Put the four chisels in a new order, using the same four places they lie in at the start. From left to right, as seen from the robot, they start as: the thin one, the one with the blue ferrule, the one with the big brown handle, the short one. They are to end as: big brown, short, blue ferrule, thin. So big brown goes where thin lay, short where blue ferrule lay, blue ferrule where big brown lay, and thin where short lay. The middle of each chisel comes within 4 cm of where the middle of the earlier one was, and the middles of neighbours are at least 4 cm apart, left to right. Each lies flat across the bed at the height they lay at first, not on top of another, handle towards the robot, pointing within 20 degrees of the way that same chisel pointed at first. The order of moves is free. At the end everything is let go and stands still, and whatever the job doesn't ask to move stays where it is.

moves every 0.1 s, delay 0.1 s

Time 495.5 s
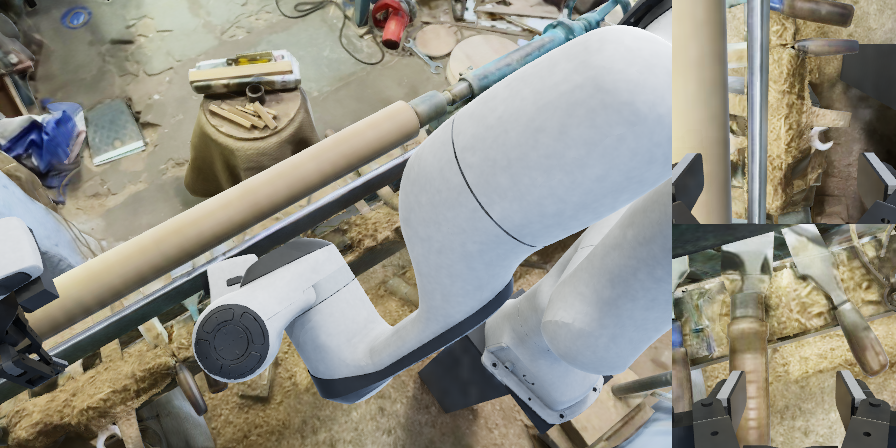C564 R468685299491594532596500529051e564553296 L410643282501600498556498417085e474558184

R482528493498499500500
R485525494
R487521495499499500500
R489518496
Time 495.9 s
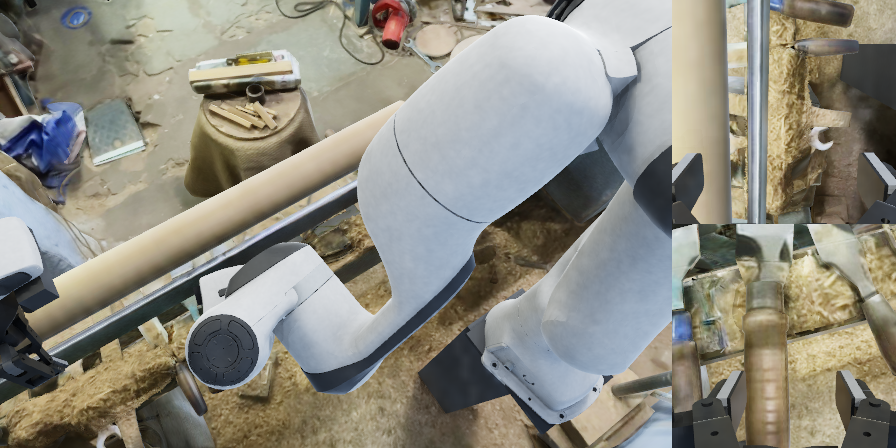C564 R463692297490595530595500531051e555557303 L410643282501600498556498417085e474558184

R491515496
R492514496
R492514497501499500500
R493514498
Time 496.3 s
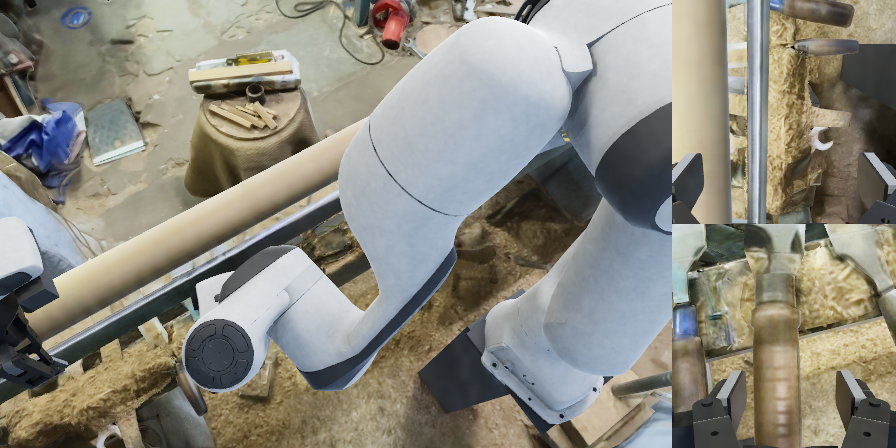C564 R462695296489595530595501532051e552558306 L410643282501600498556498417085e474558184

R494513498
R495510499
R496508500
R497506501
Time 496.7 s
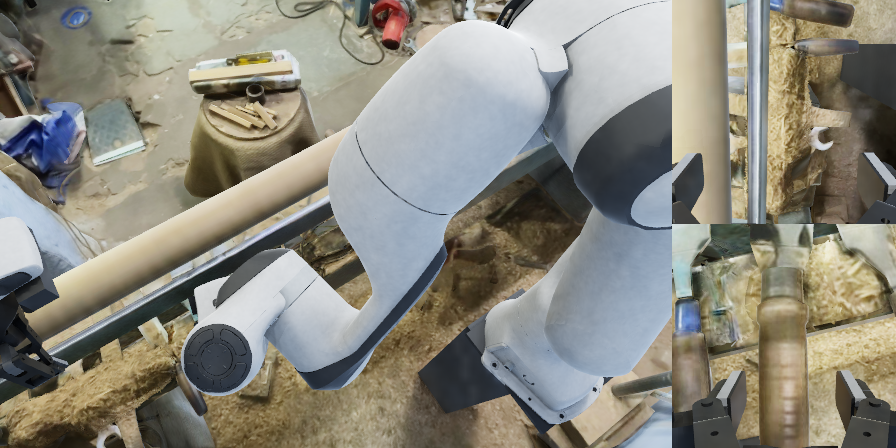C564 R461697295489595529594501533051e549560307 L410643282501600498556498417085e474558184

R497505501
R498505501
R499504501
R499503500
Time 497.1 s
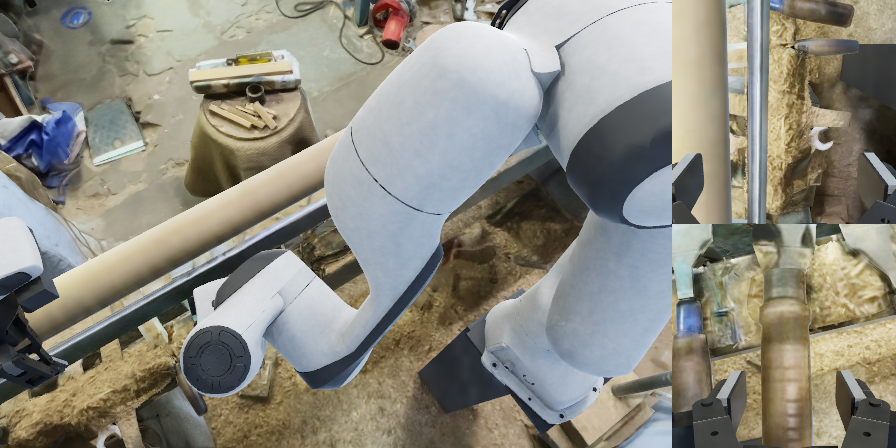C564 R460698296489595530595501533051e548560307 L410643282501600498556498417085e474558184

hold
hold
hold
hold
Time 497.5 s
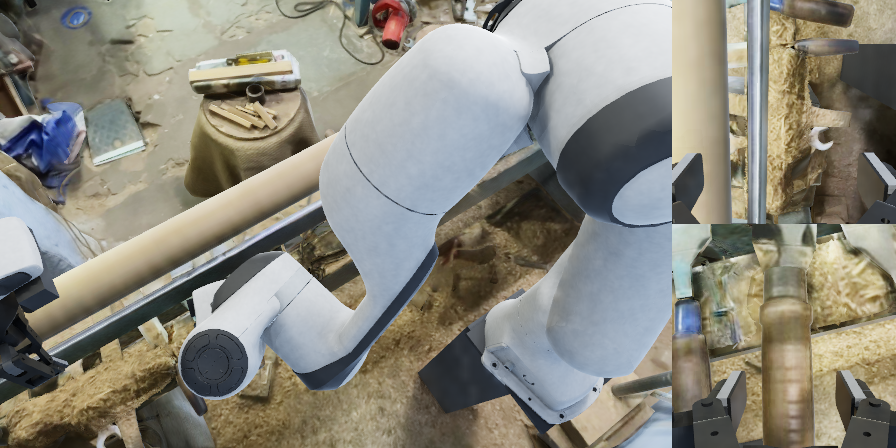C564 R460698296489595531595500532051e547561308 L410643282501600498556498417085e474558184

hold
R500503502
R499506503
R499509504
R498512503
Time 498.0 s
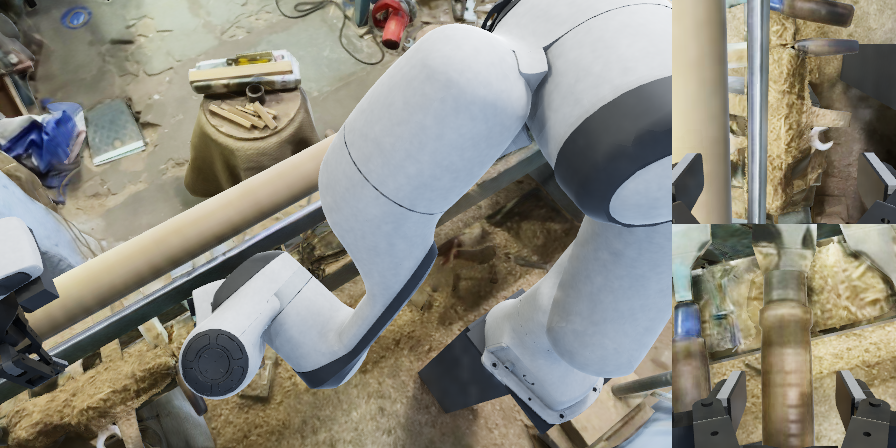C564 R460699297489594531595500532051e546561308 L410643282501600498556498417085e474558184

R498513502
R497513500
R497513499
R497512498
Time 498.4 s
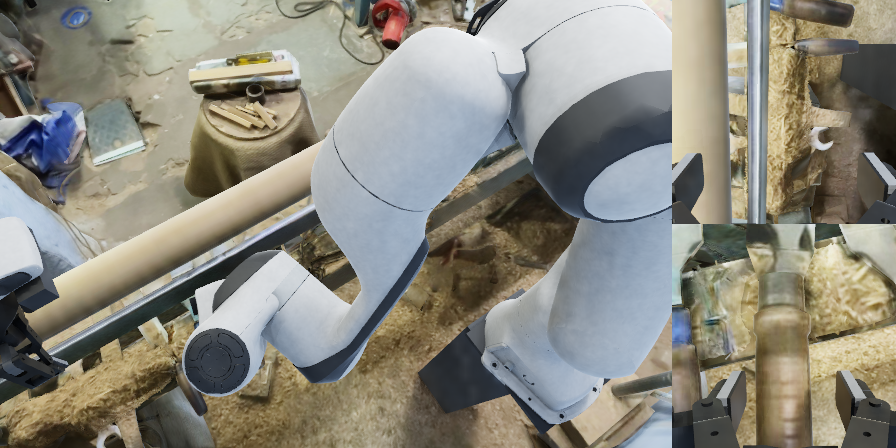C564 R460702298490594532595499532051e544563309 L410643282501600498556498417085e474558184

R497509498
R497508498
R497508498
R498507498
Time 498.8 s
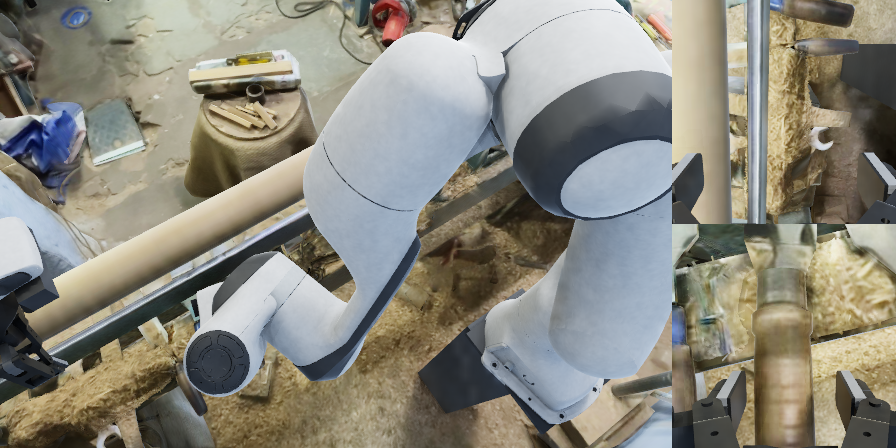C564 R459705298490594532595499532051e542564311 L410643282501600498556498417085e474558184

R498508498
R498509498
R497508498
R497506498
